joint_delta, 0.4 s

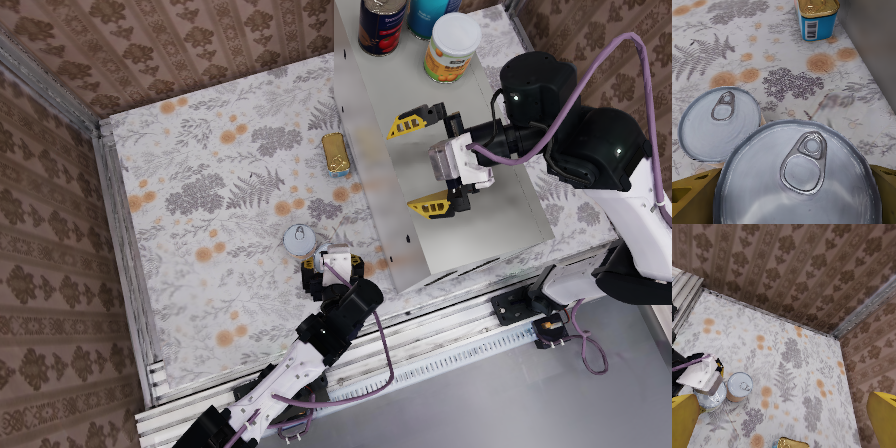R joints 32 91 122 -64 -42 -52, 251 -6 453, 15 90 -40, 90 5 44, 92. L joints -65 64 26 -10 -41 -32, 218 118 97, 80 -14 -58, -22 -97 -6, 74. Camera 76 153 1006, 23 -8 -97, -31 -95 0

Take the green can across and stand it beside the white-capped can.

R501502492506504501501 L567381712304795864459
